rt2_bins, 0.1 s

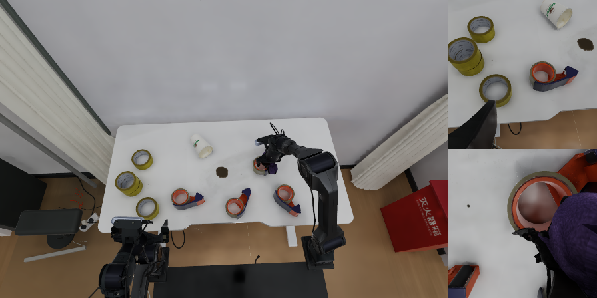R 383 -188 123, 7 1 -100, 25 -97 1, 24. L 85 292 356, 72 -8 -68, -8 -100 2, 124. Camera -100 35 1180, 47 -1 -88, -6 -100 -2

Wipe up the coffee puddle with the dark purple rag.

0 133 148 122 128 128 139 231 128 128 128 128 128 128 1
